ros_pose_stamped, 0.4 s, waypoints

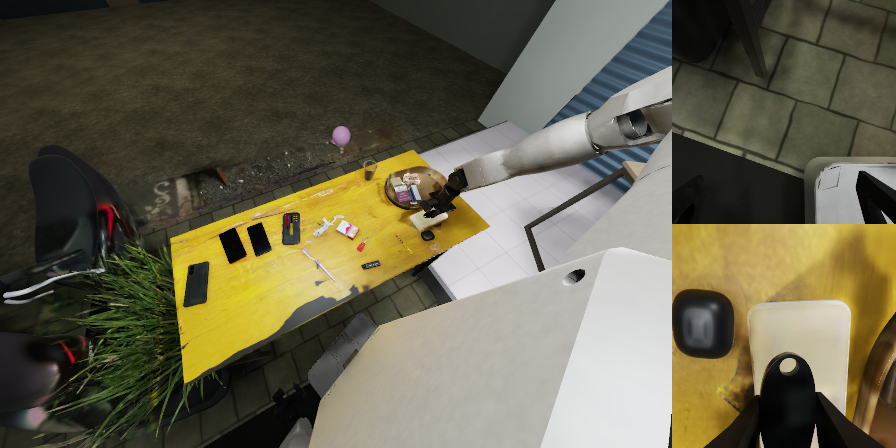R 226 -647 81, 6 13 -99, 93 -38 0, 32. L 190 305 -374, 58 1 -82, 0 -100 -1, 89. Base. Head -45 60. Camera 186 0 825, 35 -36 -86, -71 -70 1
right_pose: {position: {x: 0.2259, y: -0.6473, z: 0.0805}, orientation: {x: -0.828, y: -0.557, z: -0.059, w: 0.037}}
right_gripper: {position: 0.0321}
left_pose: {position: {x: 0.1897, y: 0.3053, z: -0.3745}, orientation: {x: -0.953, y: -0.001, z: -0.303, w: 0.004}}
left_gripper: {position: 0.0893}
base: {forward: 0.0000, left: 0.0000, turn_left: 0.000}
head: {pan: -0.788, tilt: 1.042}

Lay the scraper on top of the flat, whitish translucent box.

right_pose: {position: {x: 0.2250, y: -0.6470, z: 0.0744}, orientation: {x: -0.828, y: -0.556, z: -0.059, w: 0.038}}
right_gripper: {position: 0.0211}
left_pose: {position: {x: 0.1897, y: 0.3054, z: -0.3745}, orientation: {x: -0.953, y: -0.001, z: -0.302, w: 0.005}}
head: {pan: -0.788, tilt: 1.040}
